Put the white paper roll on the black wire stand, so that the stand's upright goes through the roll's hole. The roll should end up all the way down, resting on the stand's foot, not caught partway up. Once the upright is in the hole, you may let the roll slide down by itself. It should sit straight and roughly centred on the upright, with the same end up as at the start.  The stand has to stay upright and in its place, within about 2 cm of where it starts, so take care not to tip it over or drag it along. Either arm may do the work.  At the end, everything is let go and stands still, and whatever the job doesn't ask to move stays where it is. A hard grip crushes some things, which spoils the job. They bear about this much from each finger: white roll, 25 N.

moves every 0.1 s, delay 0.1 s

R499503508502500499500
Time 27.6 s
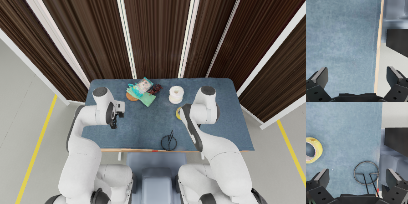C559 R562741357499600496498496400085e561653242 L436739357501600498504498400085e436654240

R497505517504501499500
R494511531503501499473
R493514540500501500473
R490516553499502500476
R489517559499502500485
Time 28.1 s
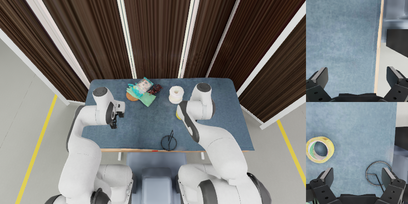C559 R559745370500600500497500400068e561649255 L436739357501600498504498400085e436654240

R488518560500502500495
R489518559
R490519559500502500500
R489520559499503500500
R489522559
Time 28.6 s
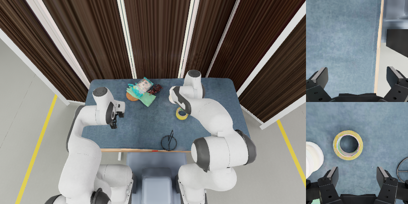C559 R553756401500600500493500400058e560647290 L436739357501600498504498400085e436654240

R490522559500502500500
R491523555
R492525551500502500500
R493525542
R494524536
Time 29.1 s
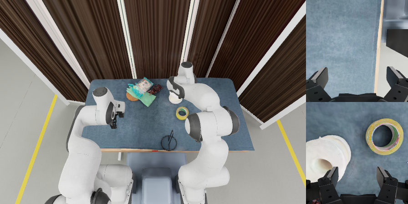C559 R548769429499600499490499401058e559658319 L436739357501600498504498400085e436654240

R496518524500501499500
R497514517
R499509508
R500506505
R501503502
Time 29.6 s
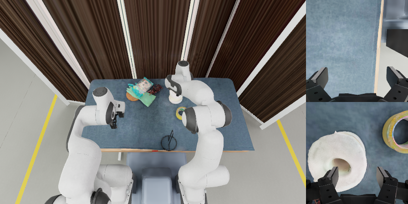C559 R546777439500600499489499401058e558666330 L436739357501600498504498400085e436654240

hold
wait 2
R498514501499501500500
R496527501
R497535501
R499530501
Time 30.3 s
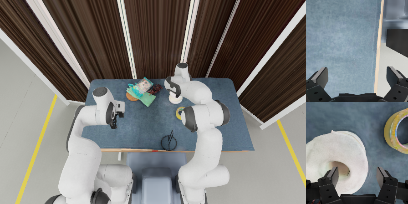C559 R545785439500600498488498401058e558669333 L436739357501600498504498400085e436654240

R501521500
R500518500
R500513500500500499478
R501508500500500499478
R500502500500500500480
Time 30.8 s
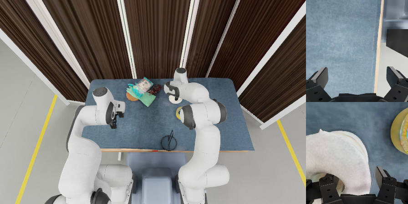C559 R545795439500600498488498401051e557673337 L436739357501600498504498400085e436654240

R500501500500500500490
R500494500
R500486500
R500469498
R499458495
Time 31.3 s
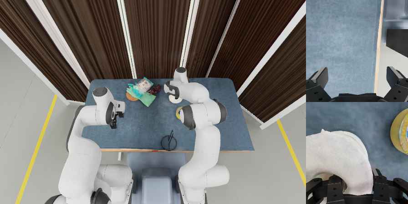C559 R545790439501600499488499401036e557670334 L436739357501600498504498400085e436654240

R497447489
R496444483500501501500
R495443475
R494445470500501501500
R492452463499502500500
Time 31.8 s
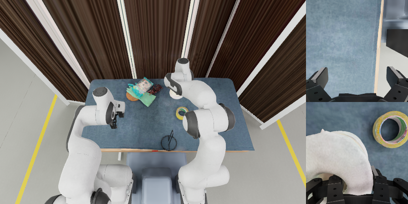C559 R544763432500600499487499401036e558659320 L436739357501600498504498400085e436654240

R491455459
R490461453
R490463450
R489468447500501501500
R489471446
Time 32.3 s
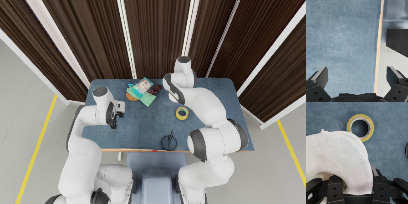C559 R539741409501600498485498401036e558648295 L436739357501600498504498400085e436654240

R488476444500502500500
R488478442
R488481444
R490482446
R492486454500501501500
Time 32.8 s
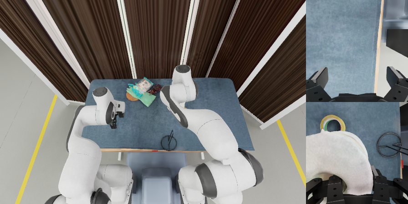C559 R534728380501600498484499401036e560646266 L436739357501600498504498400085e436654240

R492489460
R493493471
R495495478
R497497488
R498498492
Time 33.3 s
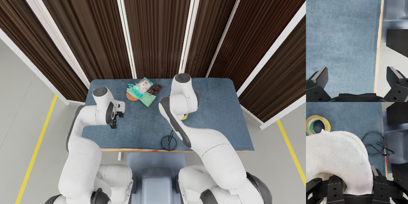C559 R531723364500600499483499401036e562650249 L436739357501600498504498400085e436654240

R499500497
R499500498
hold
hold
R498499491501501500500
R497499483
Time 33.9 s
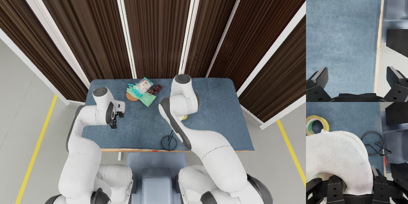C559 R530723362500600499482499402036e563651246 L436739357501600498504498400085e436654240

R494499469
R493500463
R493501460
R494501461
R495505466
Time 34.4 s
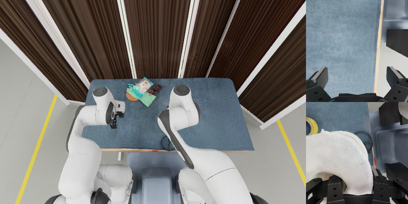C559 R528722346500600499482499402036e566658233 L436739357501600498504498400085e436654240

R495508471
R496511480
R497510486
R498510494
R499512498
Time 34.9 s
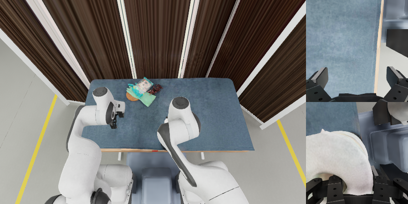C559 R526726334500600499482499402036e570666223 L436739357501600498504498400085e436654240

R499515500
R499517500
R499518500
R499518500
R499519500
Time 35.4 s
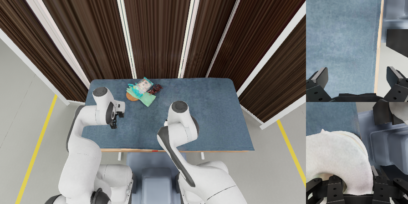C559 R526735334500600499482499402036e570666222 L436739357501600498504498400085e436654240

R499520500
R499521500
R499520500
R499515501
R499511501
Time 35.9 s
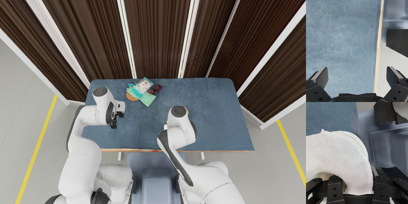C559 R526745334500600499482499402036e570666223 L436739357501600498504498400085e436654240

R499505500
R499502500
hold
hold
R499499500500500500515
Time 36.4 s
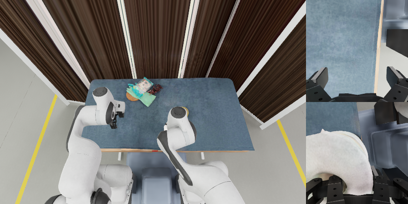C559 R526747334500600499482499402036e570665223 L436739357501600498504498400085e436654240

R499498500500500500515
R499498500500500500512
hold
R501495499
R501489499
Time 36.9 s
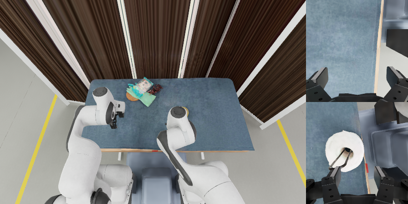C559 R526746334500600500482500402051e570665223 L436739357501600498504498400085e436654240

R501476500500500500534
R501468500500500500534
R502465500500500500532
R502467499500500500523
R502478499500500499514
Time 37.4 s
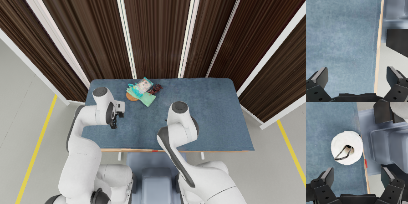C559 R525732334499600500482500402076e570667222 L436739357501600498504498400085e436654240

R502487500500500499505
R502496500
R502499501
hold
hold
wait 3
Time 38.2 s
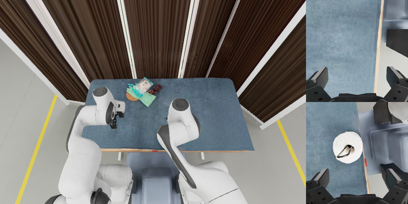C559 R526727334500600500482500402085e570667222 L436739357501600498504498400085e436654240

hold
hold
hold
hold
hold
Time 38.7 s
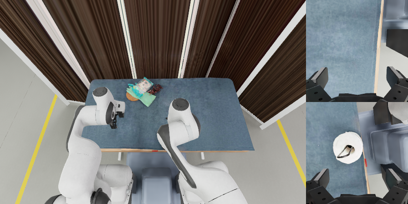C559 R526727334500600500482500402085e570667222 L436739357501600498504498400085e436654240

hold
hold
hold
hold
hold
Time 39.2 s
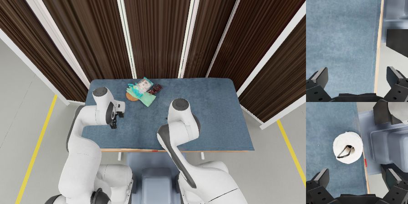C559 R526727334500600500482500402085e570667222 L436739357501600498504498400085e436654240

hold
hold
hold
hold
hold
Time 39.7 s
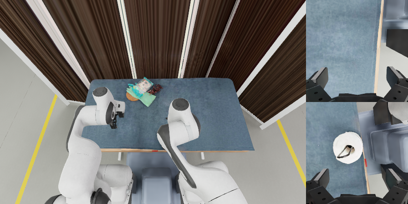C559 R526727334500600500482500402085e570667222 L436739357501600498504498400085e436654240

done
